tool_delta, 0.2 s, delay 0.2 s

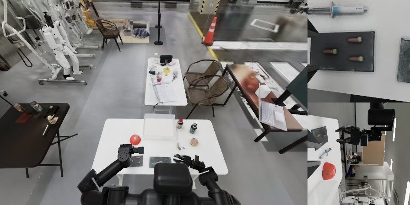R 195 1116 408, -95 -3 31, 31 -1 95, 23. L -185 1176 424, 1 100 0, 8 0 -100, 45. Camera 1263, 1 74 68, 100 -2 0

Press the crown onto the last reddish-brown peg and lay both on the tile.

R500500500500500500501 L497500508500500499485
